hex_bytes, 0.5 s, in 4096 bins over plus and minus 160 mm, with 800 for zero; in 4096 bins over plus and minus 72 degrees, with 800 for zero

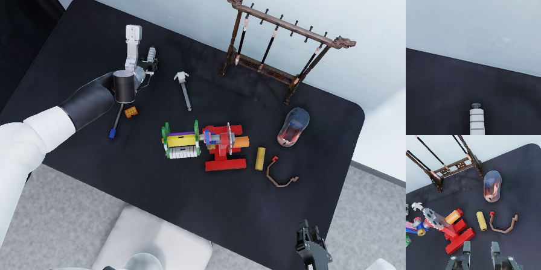R 241 711 -48, 9 55 83, 79 46 -39, 28. L -198 998 522, 13 70 70, 99 -4 -14, 42. Camera 1029, 0 97 24, 100 0 0

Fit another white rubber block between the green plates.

80080080080080080098080B8098B3800800800609
